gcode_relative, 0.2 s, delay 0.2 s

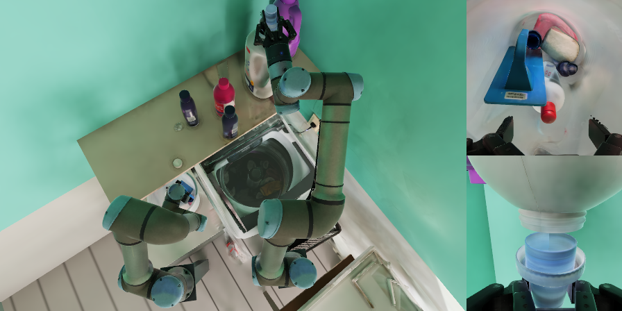R 822 -210 1103, 96 6 27, -6 100 0, 41. L 463 308 276, 19 28 -94, -83 56 0, 88. Camera 146 -8 1750, 32 -4 -95, -12 -99 0

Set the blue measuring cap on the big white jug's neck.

T1 G91 G1 X0.6 Y0.1 Z-2.5 A0.0 B0.0 C0.0 S18.9
